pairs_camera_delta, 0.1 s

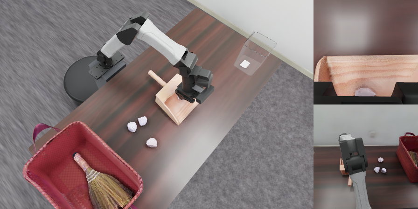R 123 -44 1067, 15 58 80, -68 65 -34, 31. Camera 959, 1 -45 -89

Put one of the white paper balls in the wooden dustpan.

position x=+0 y=-1 z=+0 rotation rx=+0.3 ry=+0.0 rz=-0.1 grip=-4
